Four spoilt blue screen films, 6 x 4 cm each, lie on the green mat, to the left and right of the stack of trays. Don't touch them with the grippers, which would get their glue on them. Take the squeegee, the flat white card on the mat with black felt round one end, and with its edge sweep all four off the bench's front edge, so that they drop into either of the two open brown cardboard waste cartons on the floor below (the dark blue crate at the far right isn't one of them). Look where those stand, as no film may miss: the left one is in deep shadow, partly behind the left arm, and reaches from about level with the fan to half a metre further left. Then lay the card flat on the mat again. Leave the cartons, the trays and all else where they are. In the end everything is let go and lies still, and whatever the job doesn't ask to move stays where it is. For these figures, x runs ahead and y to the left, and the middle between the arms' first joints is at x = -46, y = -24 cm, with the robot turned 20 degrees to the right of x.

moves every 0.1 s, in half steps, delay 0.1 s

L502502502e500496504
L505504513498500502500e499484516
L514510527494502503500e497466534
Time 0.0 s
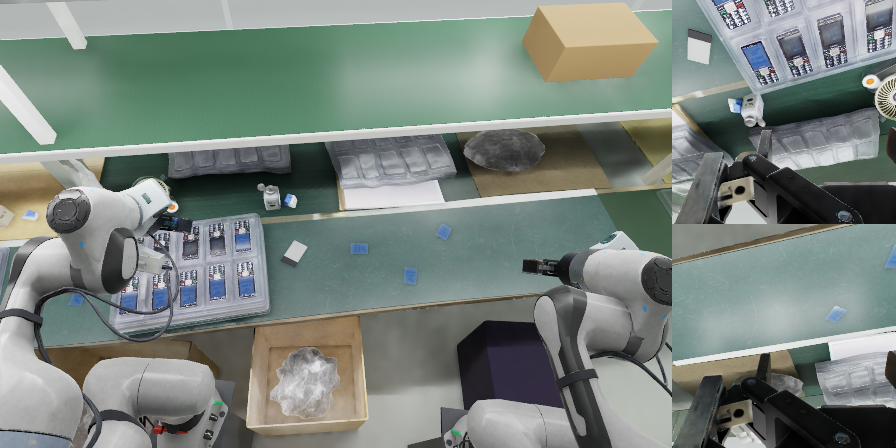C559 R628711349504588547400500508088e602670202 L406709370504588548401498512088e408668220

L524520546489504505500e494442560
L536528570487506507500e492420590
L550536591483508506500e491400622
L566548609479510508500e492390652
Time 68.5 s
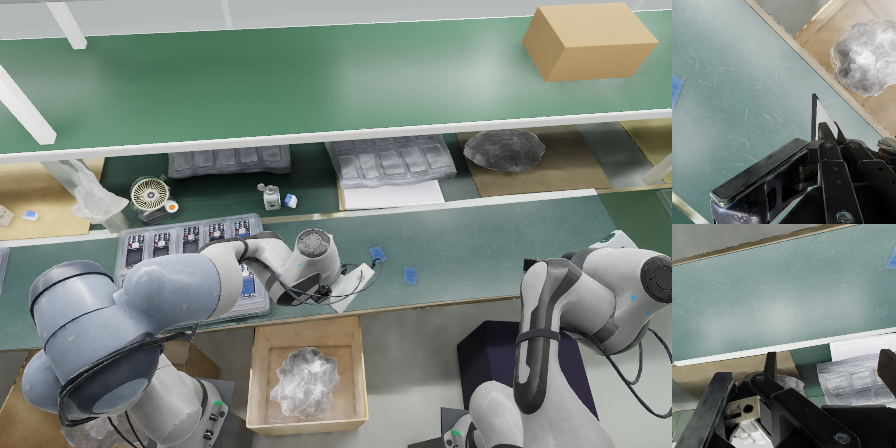C559 R628711349505588547400501508079e568670214 L505770354513599510439516422002e421642284

L672550679511512495498e638580659
L660560681513510495498e631596653
L646568680514510495498e620608640
L631574671514508495498e609614627
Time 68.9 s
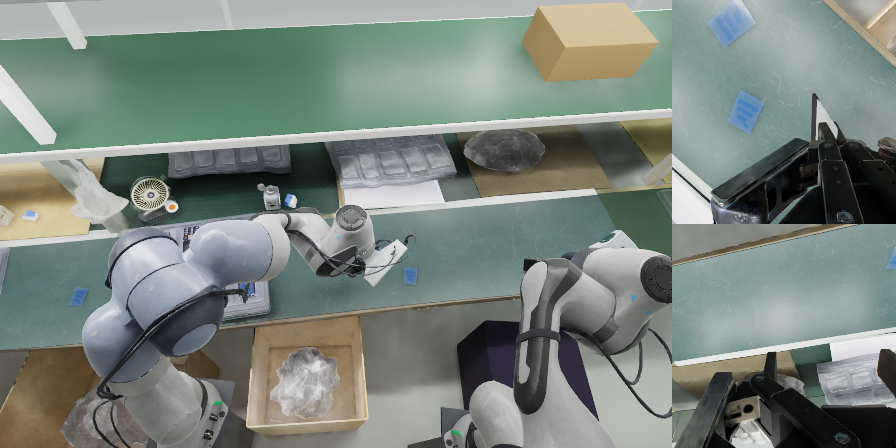C559 R628711349505588547400501508079e568670214 L529773375518598512436521426002e438650304

L614574659516508495498e594616611
L597572642516506497498e580612594
L579564622514506497498e565602576
L561552600514504499498e551586559
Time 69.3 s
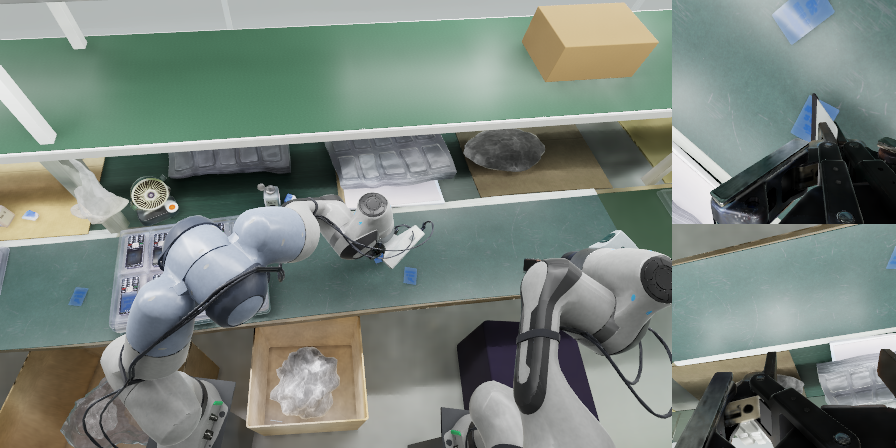C559 R628711349505588547400501508079e568670214 L546783396521596517434527430002e452665320

L543538578512504499498e536566542
L527524555510502501498e524544528
L514514539508502501498
L507508531508502501498
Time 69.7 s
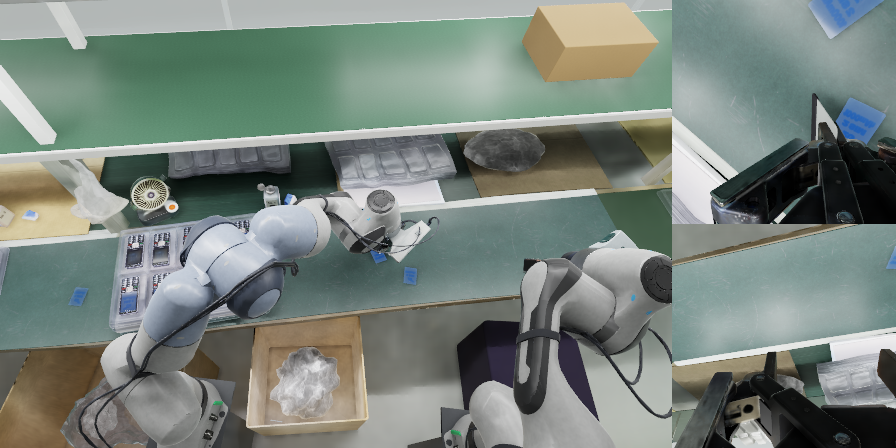C559 R628711349505588547400501508079e568670214 L552788404522596519434529431002e457673326

L504506526508502501498
L502506524508502503498
L502508524506500503498
L502508522
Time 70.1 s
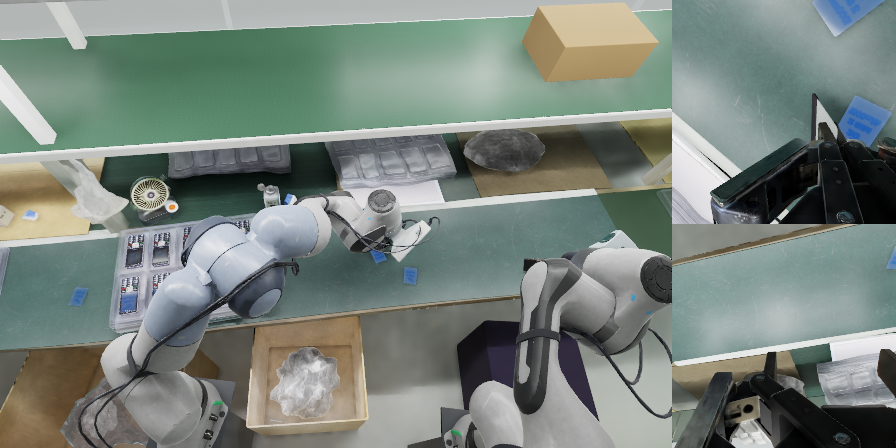C559 R628711349505588547400501508079e568670214 L553788405522595520433530432002e458673326

L503510516
L503508510
L502504504
hold
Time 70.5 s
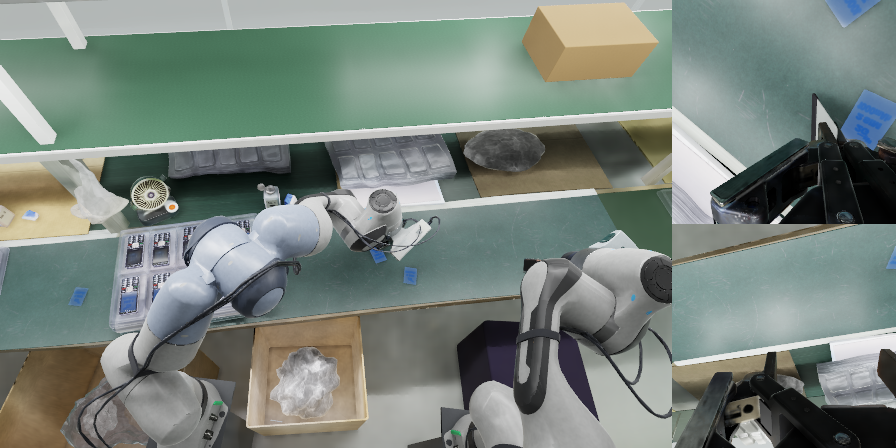C559 R628711349505588547400501508079e568670214 L553789407521595522432530433002e458675327

hold
L498496498
L498496498
L498498498
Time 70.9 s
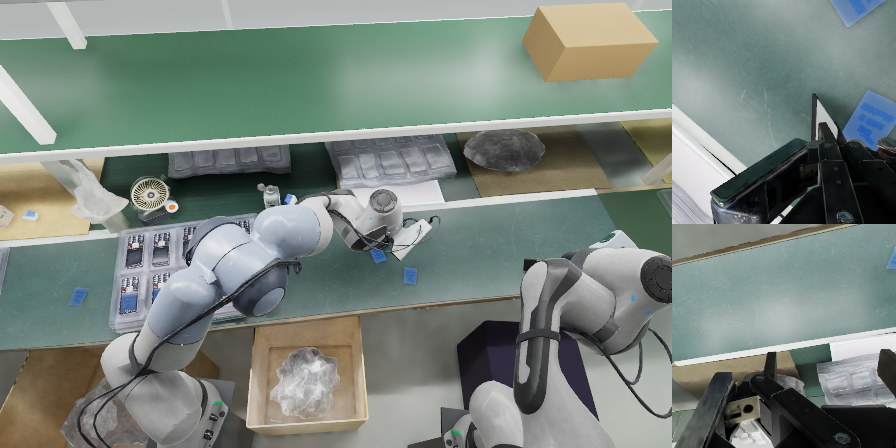C559 R628711349505588547400501508079e568670214 L553789408521595522433531432002e459676327

L498498498
L498498498
L498498498
L498498498
L498498498
L498500496
L500504496
L500510496500502500498
L500516496
L500520496
L500524496
L500526496
L502526498
L502524498
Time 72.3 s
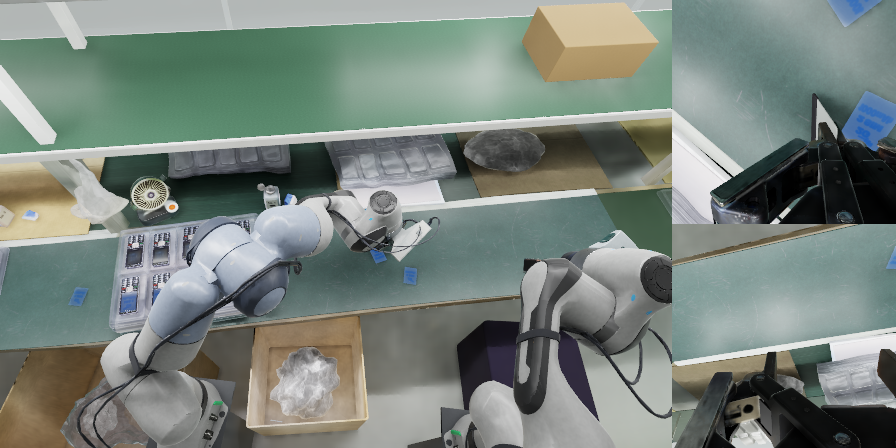C559 R628711349505588547400501508079e568670214 L553791407521595521433530432002e459676328

L502522498
L502520500
L502520500
L502518500
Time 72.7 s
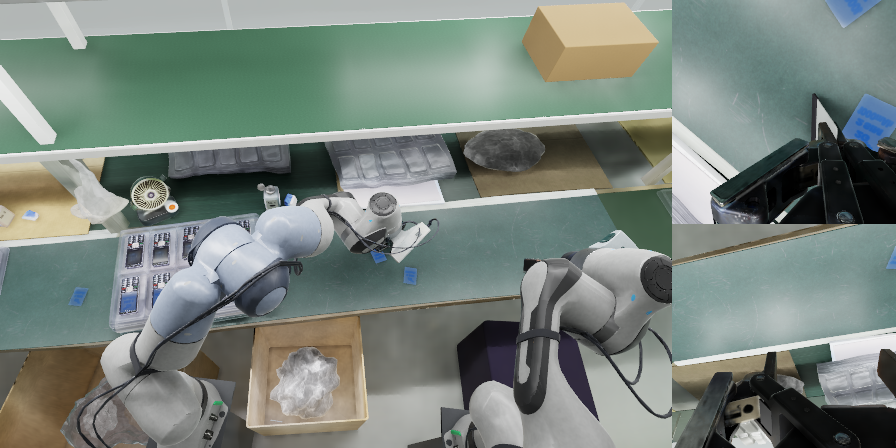C559 R628711349505588547400501508079e568670214 L553793407521595521433530432002e459677328

L502518500
L502516500
L502514502
L502514502
L502514502
L502514502
L502514500
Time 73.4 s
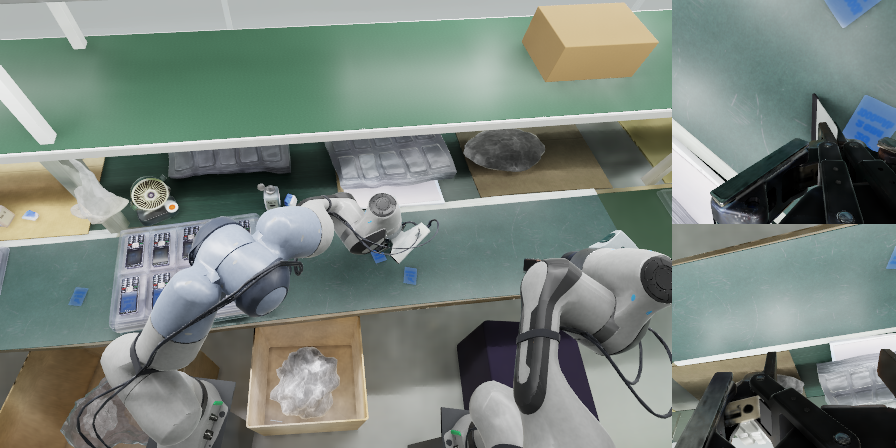C559 R628711349505588547400501508079e568670214 L553794407521595521433530432002e459677328

L502514500
L502514500
L502514500
L502514500
L502514500
L502514500
L502514500
L500514498
L498514498
L491512491
L483510484498500502498
L472506475
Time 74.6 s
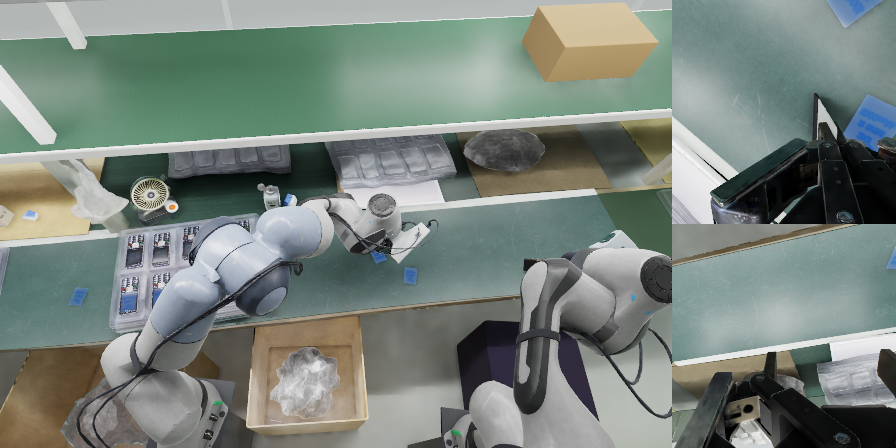C559 R628711349505588547400501508079e568670214 L553794407522595522433531433002e459677328

L463500466495500506498
L450498455493500507498
L437496444491500511498
L426494431489502513498
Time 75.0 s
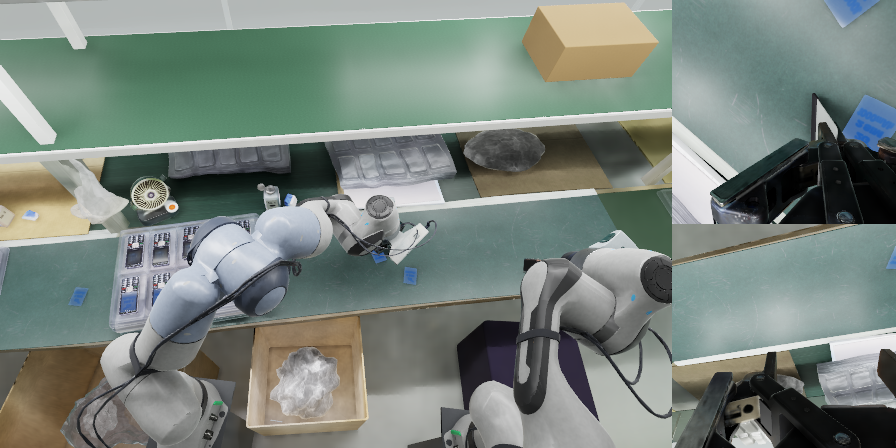C559 R628711349505588547400501508079e568670214 L552794407523595522433532433003e459676328

L419494422487502513498
L416494414487502515498
L414492412487504515498
L414492410487504515498
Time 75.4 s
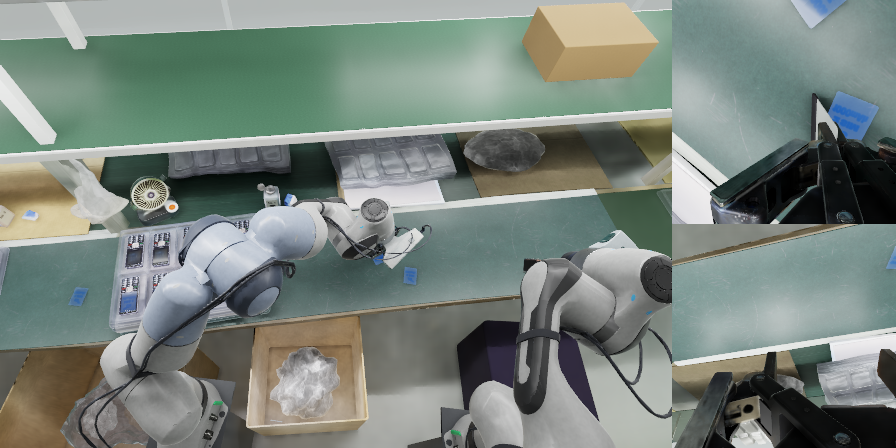C559 R628711349505588547400501508079e568670214 L547794401521596520432529433003e456672326

L414492410487504513498
L412492410489504513498
L412492412491504511498
L410492411493506509498
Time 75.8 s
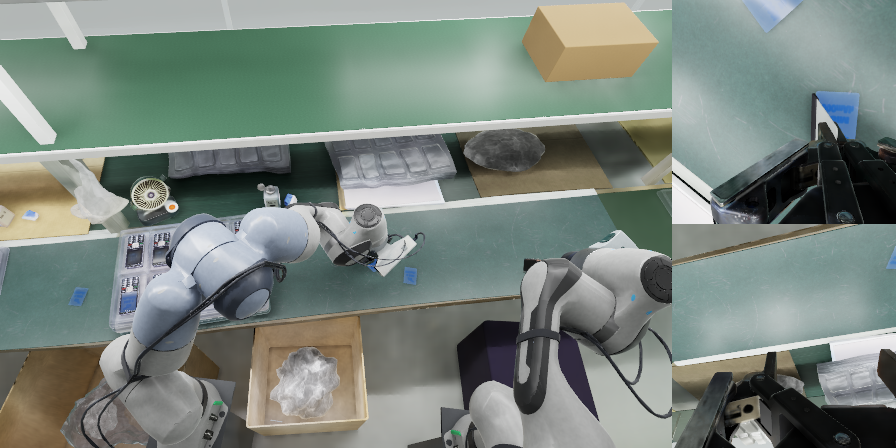C559 R628711349505588547400501508079e568670214 L541793395519597517431526432003e453667323

L408492413493506507498
L407492415493506507498
L407492417495506508498
L407492419495504508498
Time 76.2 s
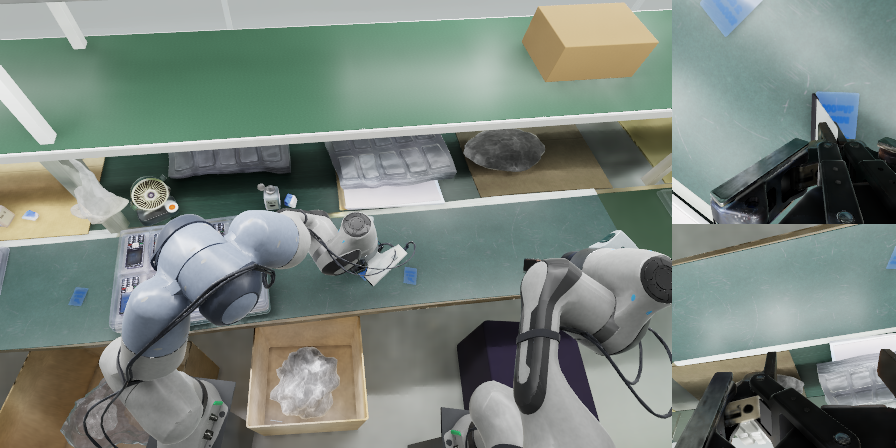C559 R628711349505588547400501508079e568670214 L534793387518597516430524433003e449662319

L405492421495502508498
L405492421495502508498
L405492423495500508498
L405492423495498508498
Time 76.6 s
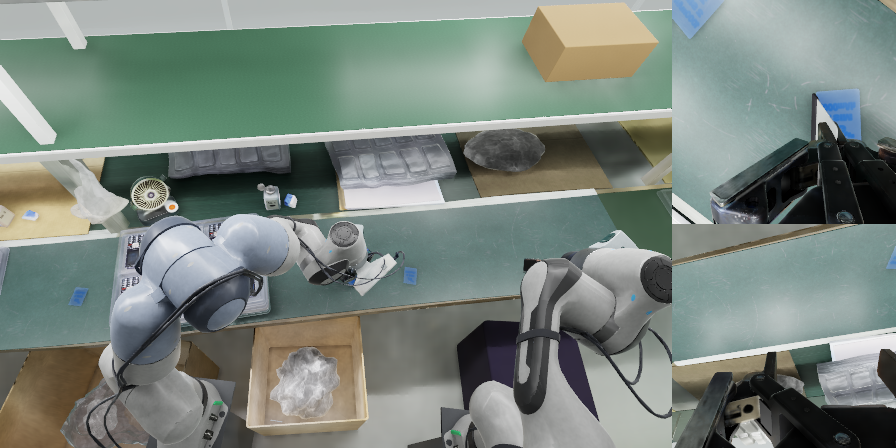C559 R628711349505588547400501508079e568670214 L525794378518597516429524433003e445657315

L404492425495498508498
L404492425495496508498
L406492425495496508498
L410490425493496507498
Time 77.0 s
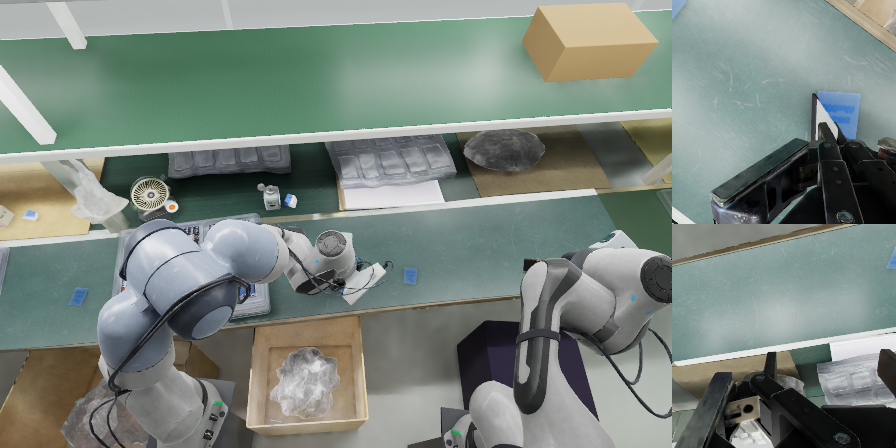C559 R628711349505588547400501508079e568670214 L518794372518597516429524433003e441653311

L412490428493496509498
L416490430493496509498
L418490430491494509498
L420490432491494509498
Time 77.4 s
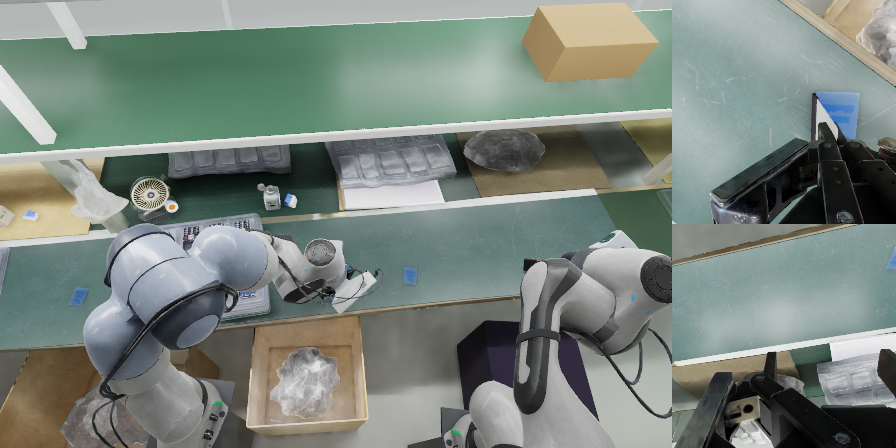C559 R628711349505588547400501508079e568670214 L511794365516598515429522433003e438650306

L422490435491494509498
L422490435491496509498
L420490434491496509498
L420490436491496511498
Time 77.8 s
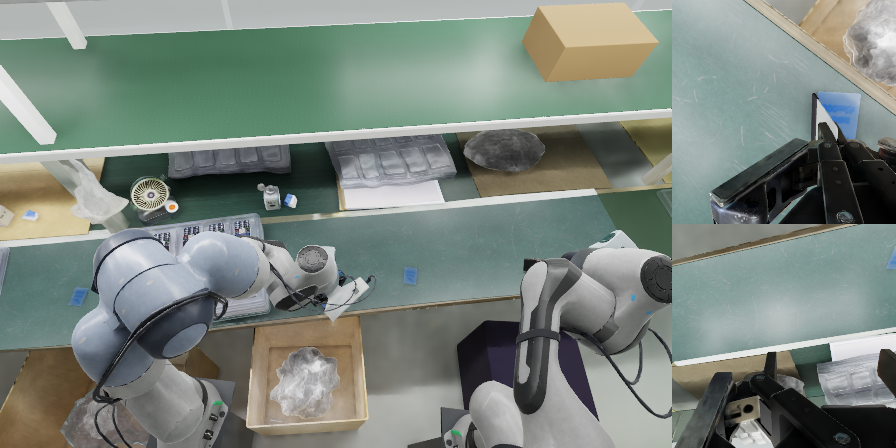C559 R628711349505588547400501508079e568670214 L504793359514598513430519431003e434648302

L418490436491498511498
L420490436491498511498
L420490434491500511498
L420490434491500511498
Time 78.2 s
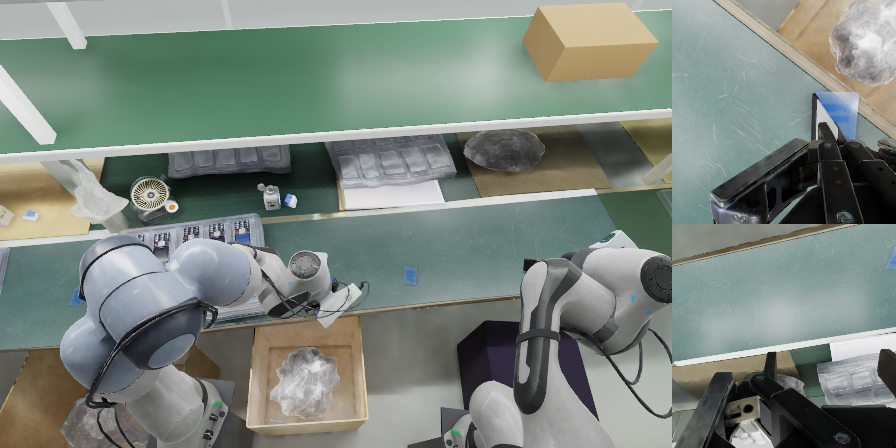C559 R628711349505588547400501508079e568670214 L499793354512599512430517430003e432646299

L420490432491500511498
L422490433491500511498
L422490431491502511498
L426480433491502509498
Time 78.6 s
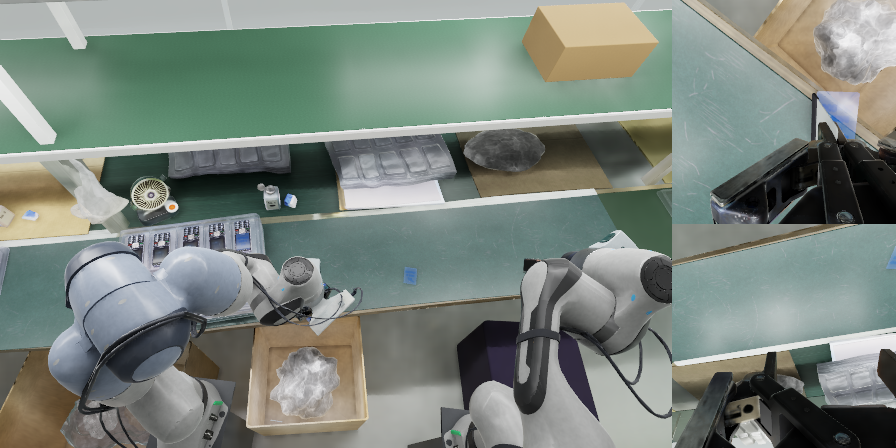C559 R628711349505588547400501508079e568670214 L493793348510599510431514429003e428644294

L430470435493502507498
L443428447493502505498
L458386458
L473392471
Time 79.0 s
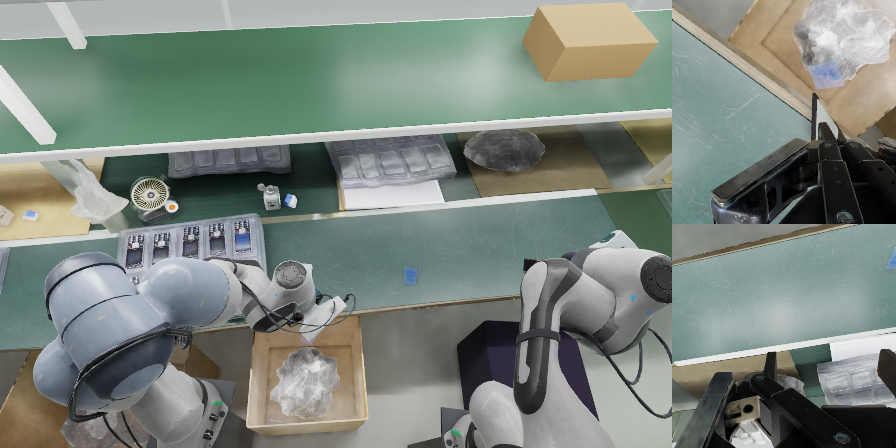C559 R628711349505588547400501508079e568670214 L486793343507600507430510429002e424643289

L480414476
L482448474
L482478472
L482490472494502499498
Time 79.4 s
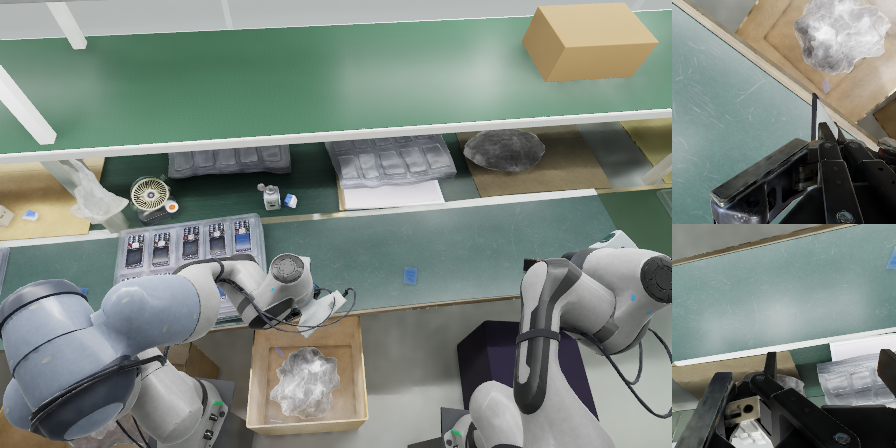C559 R628711349505588547400501508079e568670214 L485780343506599509430510429002e414642277

L488490479
L493486487
L498486496
L500490500
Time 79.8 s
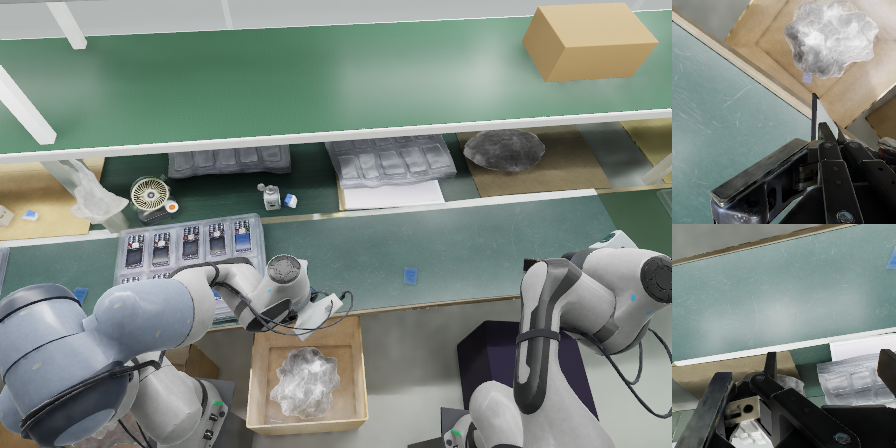C559 R628711349505588547400501508079e568670214 L483780339505600506429508430002e412642275

L500494500
hold
hold
L502504502
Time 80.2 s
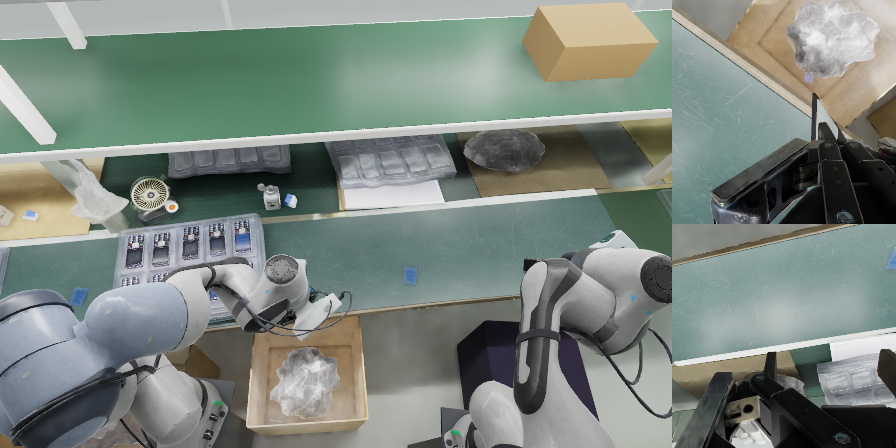C559 R628711349505588547400501508079e568670214 L483779339506600507429509430002e410642273

L502504502
L502504502
L502504502
L502504502
L502504502
L502504502
L508502505e507500509
L525498512500502498498e516498520
L552492527500508498498e531498535
L586484544502512496498e551498555
L623482562503518494498e575500579
L654488574501522494498e597506603
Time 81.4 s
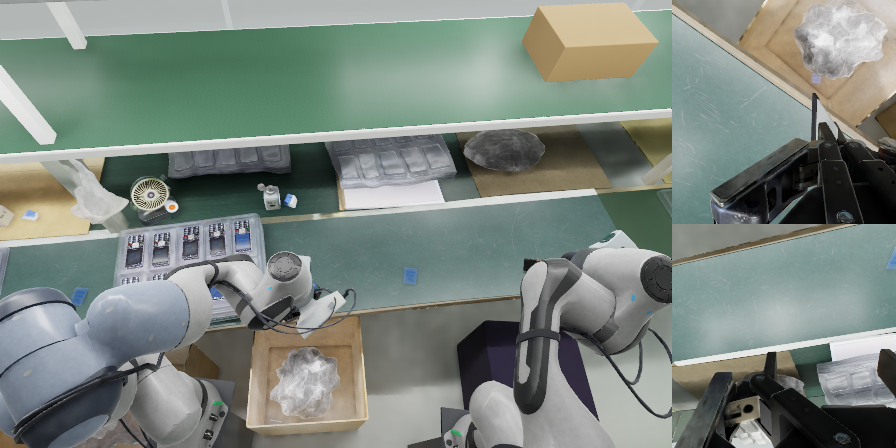C559 R628711349505588547400501508079e568670214 L488775342509599508427512432002e412642275

L677496585501524494498e617514623
L696508592501526494498e632526637
L708518599503528494498e641542644
L713530608505528492498e647558644
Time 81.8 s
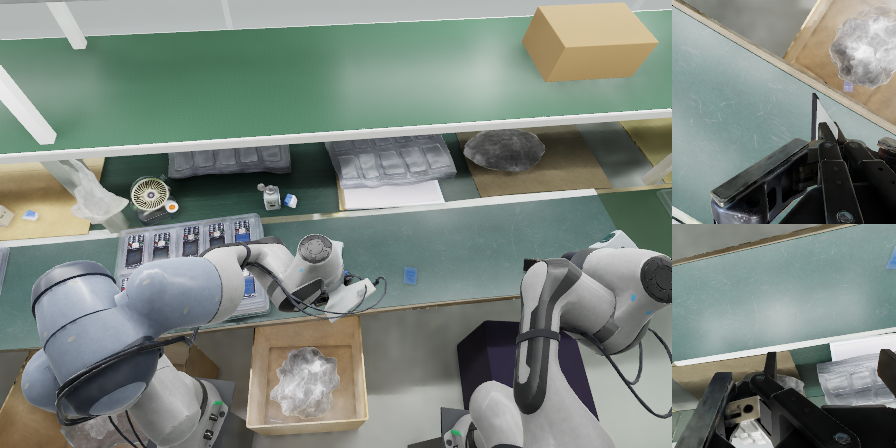C559 R628711349505588547400501508079e568670214 L511770351515598508421517441002e423643286

L717540610507528493498e648576642
L715548610507528491498e644590636
L711556604507526491498e639604627
L702564599509524489498e630616614
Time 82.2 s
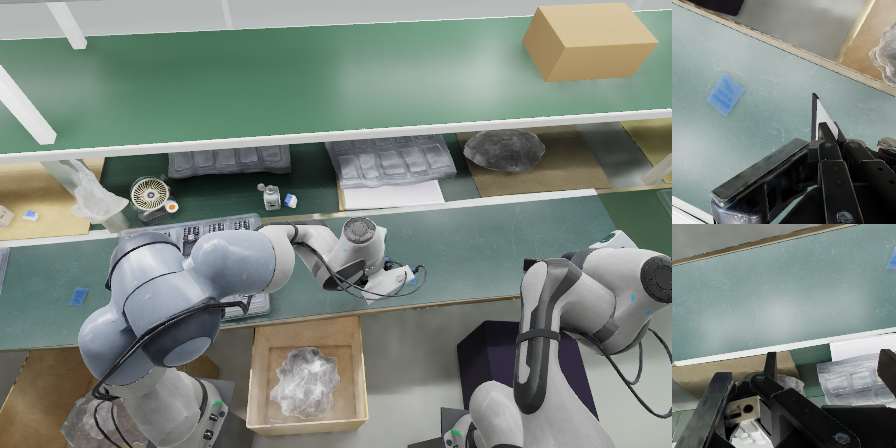C559 R628711349505588547400501508079e568670214 L536772362521598508415522451002e439649301

L686570593509522489498e619622603
L669572586509520491498e608626590
L649570578509518491498e593624577
L628566570511516491498e580616564
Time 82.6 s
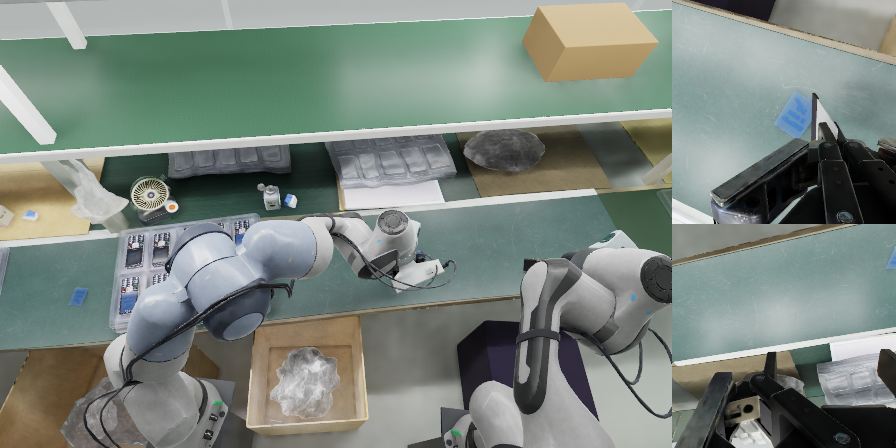C559 R628711349505588547400501508079e568670214 L561779373527596508412528462002e455663314

L605560562509512493498e565604552
L582550552509510495498e550588541
L560536542506506497498e535568531
L539524532506504497498e522548522
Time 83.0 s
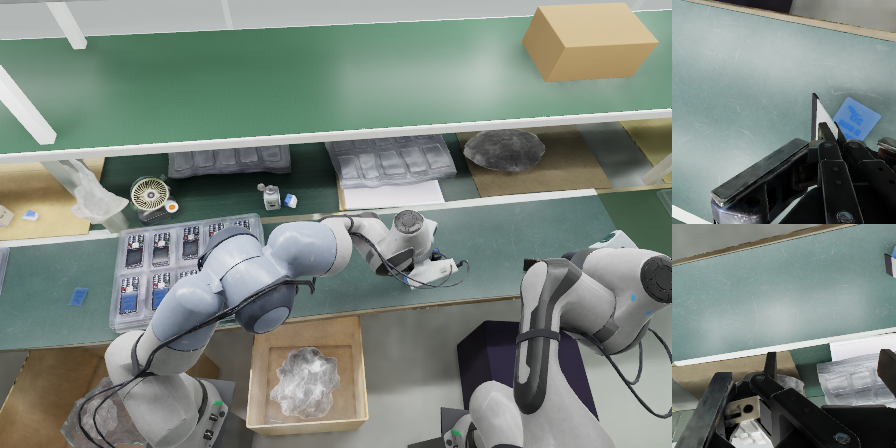C559 R628711349505588547400501508079e568670214 L576786380531595508411532469002e464675321

L524516524
L514512519
L512510517
L510512517
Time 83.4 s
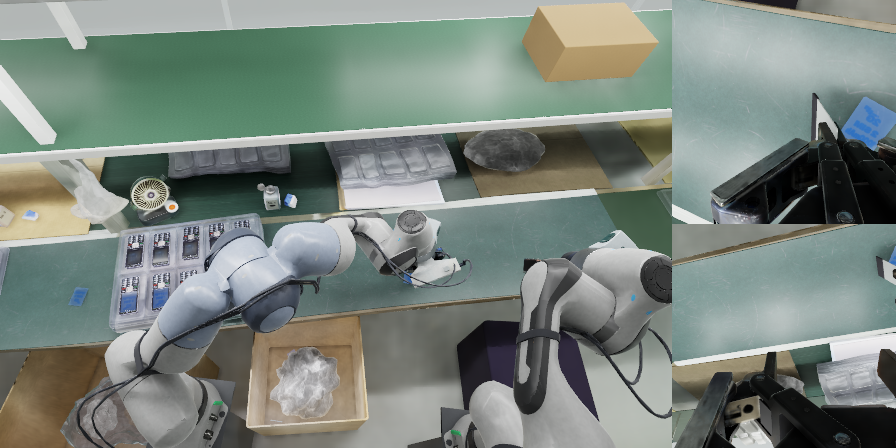C559 R628711349505588547400501508079e568670214 L580788382532594509411534470002e466679323

L511512515
L507512511
L505508507
L504504504
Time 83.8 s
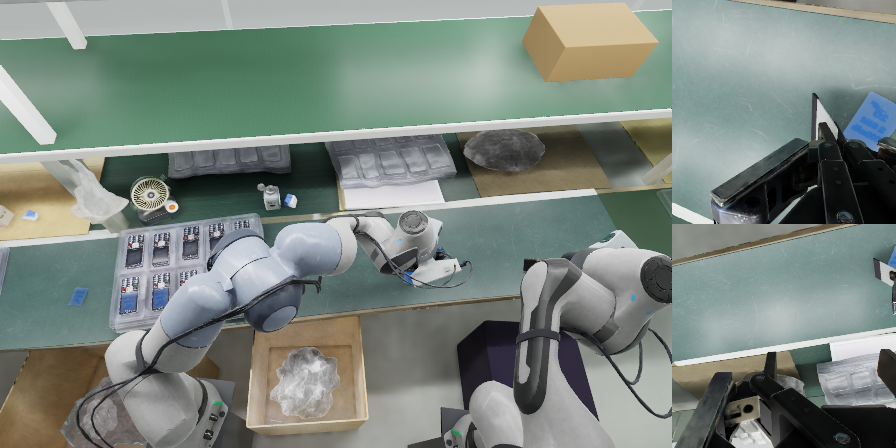C559 R628711349505588547400501508079e568670214 L581789383532594510410534472002e467681323

hold
L498496500
L498496500
L496496498
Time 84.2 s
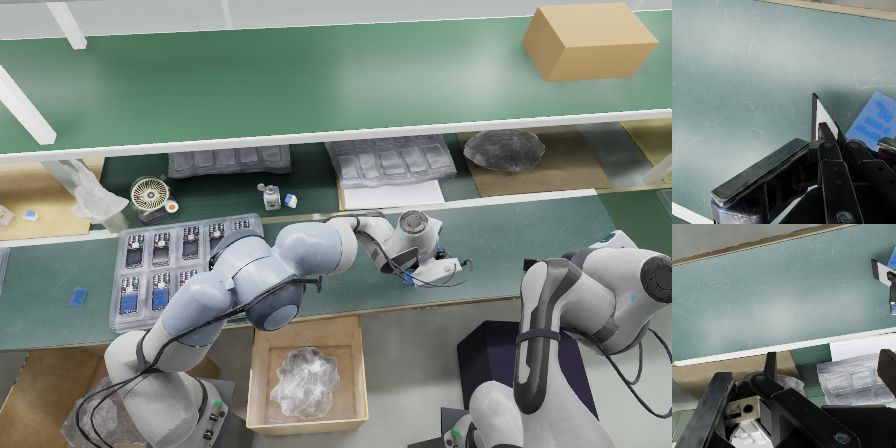C559 R628711349505588547400501508079e568670214 L581790384533594510411534471002e467682324

L496498498
L496498498
L496498498
L496498498
L496498498
L494500495
L493502493
L491506493
L491512491500502502498
L491516491
L491518493
L493520493
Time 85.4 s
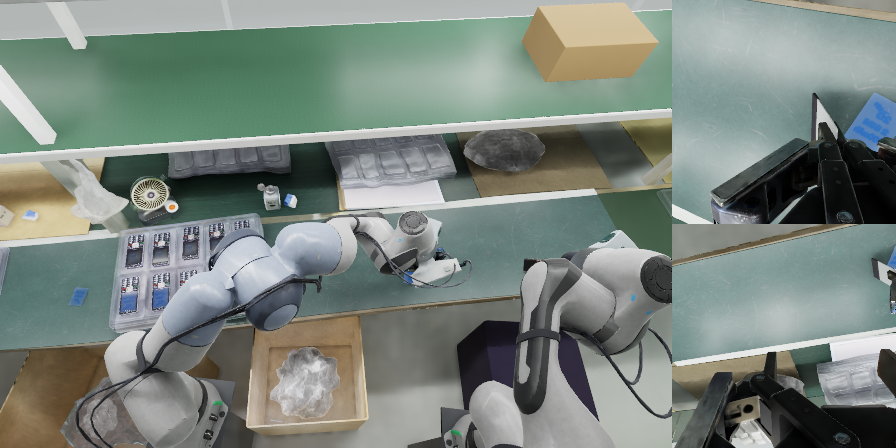C559 R628711349505588547400501508079e568670214 L581791384533594510410534471002e467682324

L494520495
L496520498
L498520498
L496522500
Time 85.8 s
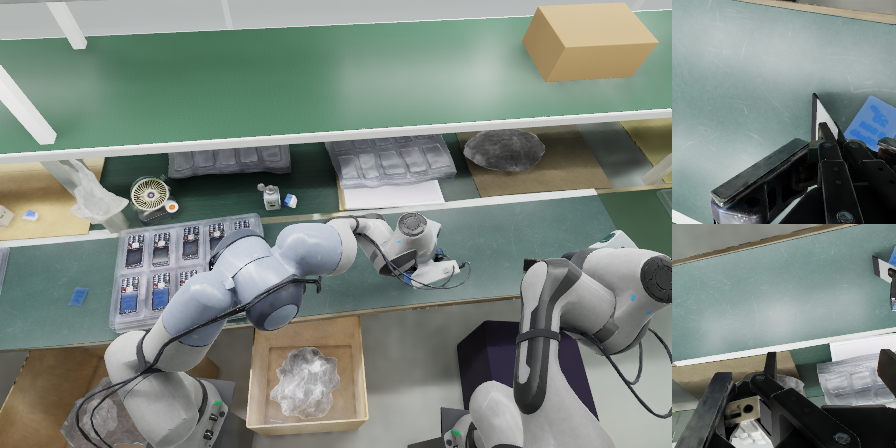C559 R628711349505588547400501508079e568670214 L581792383532594510410534471002e467682324

L494522499
L484520497
L474518494500500502498
L463510491500500504498
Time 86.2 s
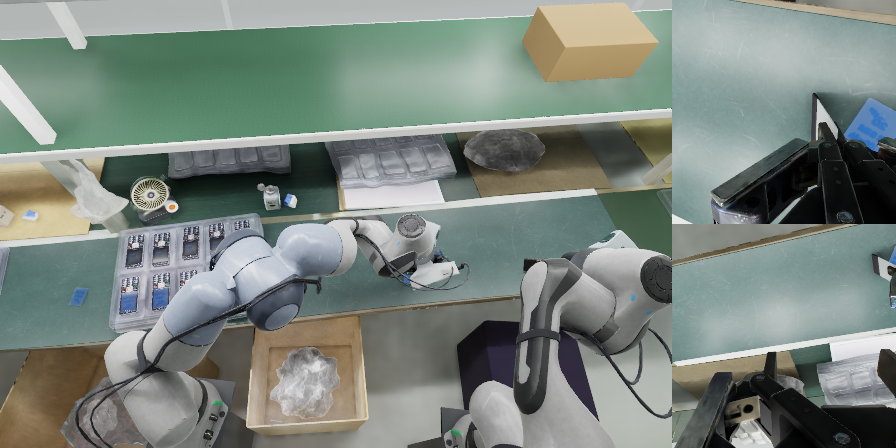C559 R628711349505588547400501508079e568670214 L580794383532594510410534471002e467683325

L453502488499502506498
L435500482497502510498
L420496477497502512498
L410496472497504514498
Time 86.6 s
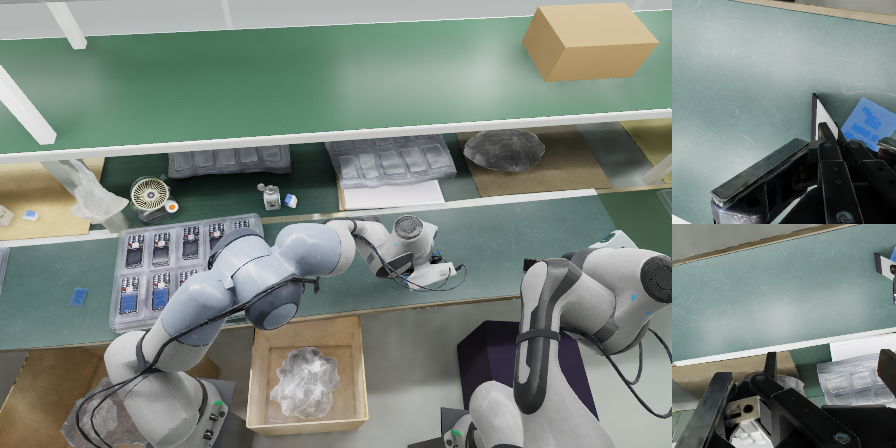C559 R628711349505588547400501508079e568670214 L578794382532594510410534471003e466681324

L405496467497504514498
L405494463497506514498
L405494463495506514498
L407494463495506514498
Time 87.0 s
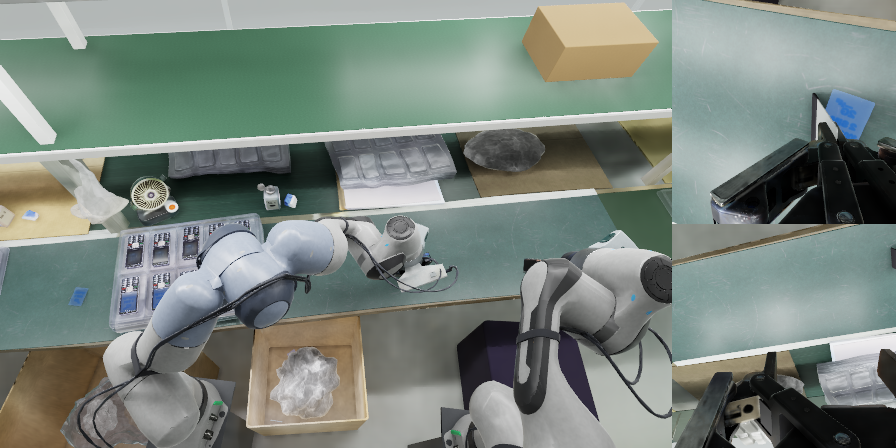C559 R628711349505588547400501508079e568670214 L569794380528595509409530471003e463676323

L407494463497508514498
L407494463497508514498
L407494463497508514498
L409494463497506512498
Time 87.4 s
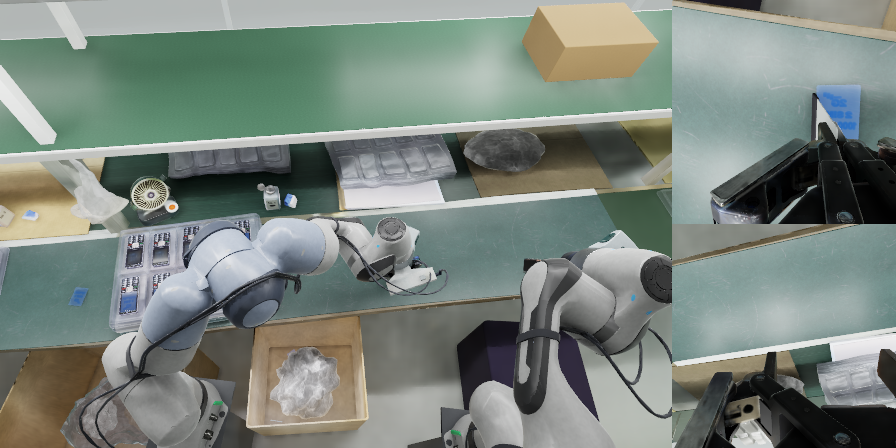C559 R628711349505588547400501508079e568670214 L560794377525597508408526471003e459670322

L415494466497506510498
L424494471497506508498
L434496476497506506498
L442498481498506504498
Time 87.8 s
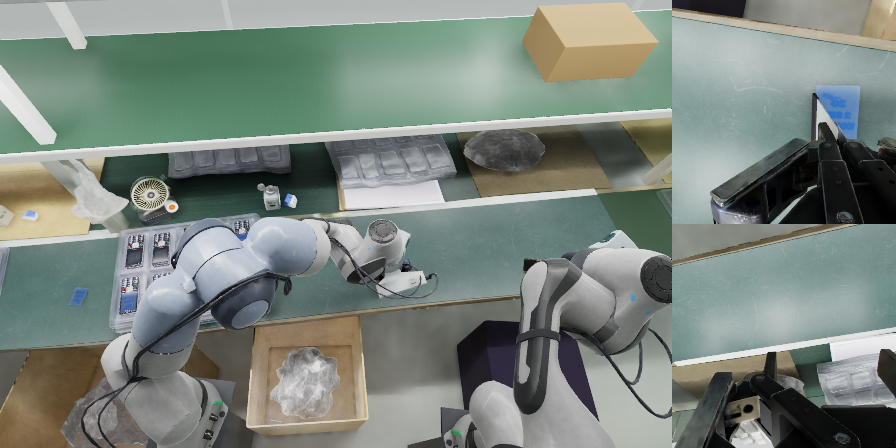C559 R628711349505588547400501508079e568670214 L552794374522597507407523472003e455666320

L449498483498506504498
L453500486498506504498
L459500486
L459502488
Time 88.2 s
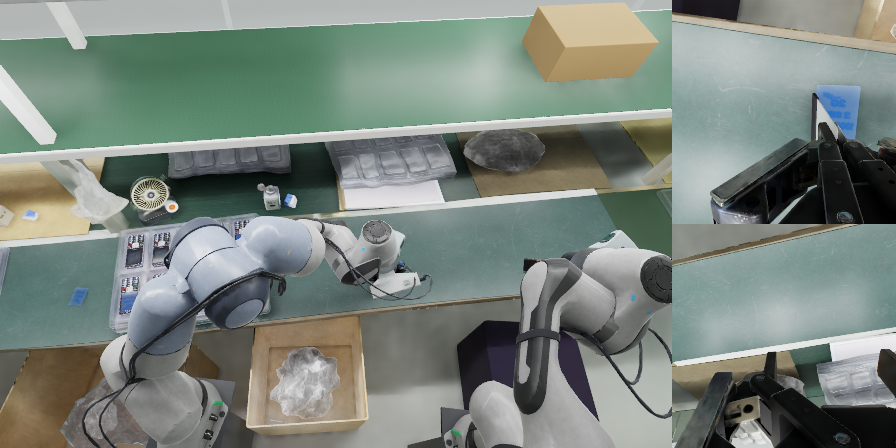C559 R628711349505588547400501508079e568670214 L548794373521598506406522473003e453664319

L457506490
L459506490
L461506490
L463506491
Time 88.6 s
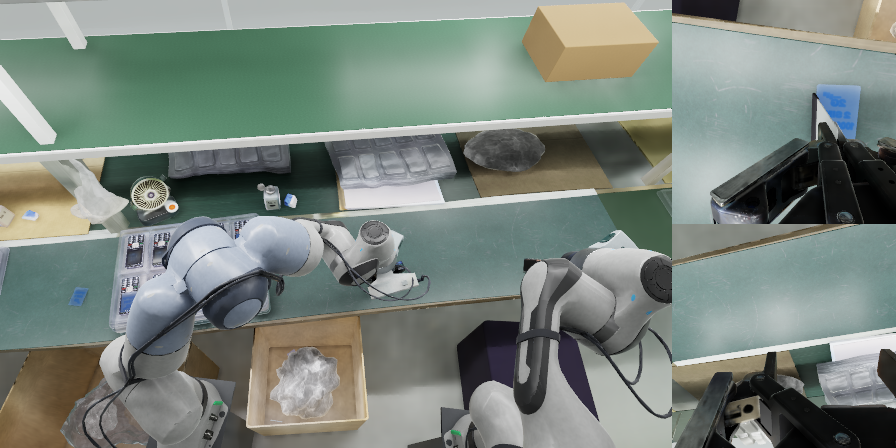C559 R628711349505588547400501508079e568670214 L547794372521598506406522473003e452664319

L463506491
L467506491
L473506491
L482506494
